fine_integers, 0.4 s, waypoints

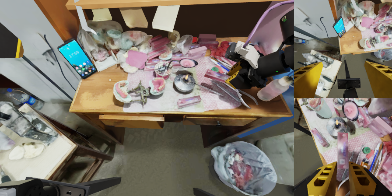R 399 -206 258, 22 50 -84, 94 -34 4, 21. L 279 347 454, 46 -2 -89, -4 -100 0, 93. Camera 108 12 612, 48 11 -87, 12 -99 -6
39932,-20581,25765,-22494,-15899,-7008,2102,27863,34657,45381,30411,-579,7398,9300

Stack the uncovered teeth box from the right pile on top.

31797,-16458,27085,-15904,-21604,-6327,1382,27852,34646,45398,30404,-582,7404,9300
